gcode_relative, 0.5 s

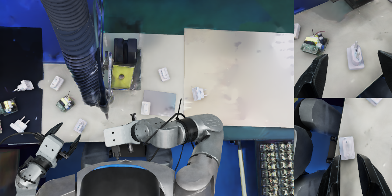R 112 17 63, -10 48 -87, 99 17 -1, 19. L 124 169 59, 71 -49 -50, -58 -82 -1, 59. Camera 142 -4 857, 10 -8 -99, -1 -100 8

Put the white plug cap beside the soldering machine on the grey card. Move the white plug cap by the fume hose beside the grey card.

T1 G91 G1 X-0.4 Y0.6 Z0.1 A-0.2 B0.0 C0.0 S19.2
T2 G91 G1 X-0.1 Y-0.2 Z-0.8 A0.0 B0.2 C-0.2 S59.3
